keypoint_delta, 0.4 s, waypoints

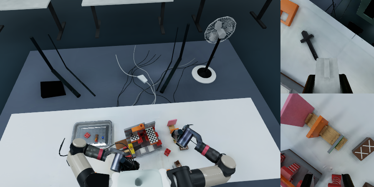R 269 1258 459, -3 94 34, 76 24 -60, 40. L -58 1310 223, 40 91 -11, -70 22 -68, 32. Camera 1426, -1 82 57, 100 2 0

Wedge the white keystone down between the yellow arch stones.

R500500500504501497497499503 L516494531443509587405527537
